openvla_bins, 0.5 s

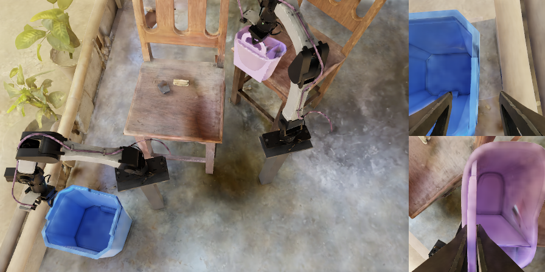R 202 -377 1181, -19 31 93, 68 -65 35, 8. L -702 296 1315, -7 81 58, -97 -19 16, 54. Camera 1166, 0 -45 -89

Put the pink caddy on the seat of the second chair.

157 98 150 131 138 148 0 128 128 128 128 128 128 156
